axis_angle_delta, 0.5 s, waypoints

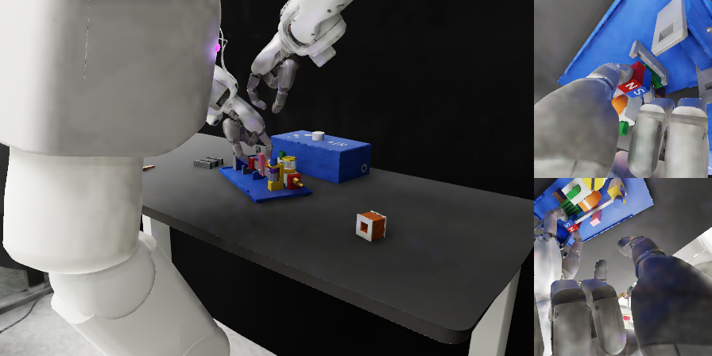R 339 -64 202, 16 8 -98, -16 -98 -10, 28, tips -42 -81 195, -39 -115 195, -19 -80 97, 0 -82 92, 20 -87 81. L 404 47 47, -10 -11 -99, 88 -48 -4, 21, tips -41 86 194, -40 115 196, -17 78 100, 1 80 93, 21 82 84. Camera -416 -699 347, 73 62 -30, 65 -76 0

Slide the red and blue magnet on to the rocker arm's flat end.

right rotation: 0.36 0.78 0.52 0.1; gripper: 2.9; thumb: 0.0 0.0 0.0; index: 0.0 0.1 0.0; middle: 0.0 0.0 0.0; little: 0.0 0.0 0.0
left position: -0.4 -0.7 -0.1; rotation: -0.73 -0.05 -0.68 0.7; gripper: 0.0; thumb: 0.0 0.0 0.0; ring: 0.0 0.0 0.0
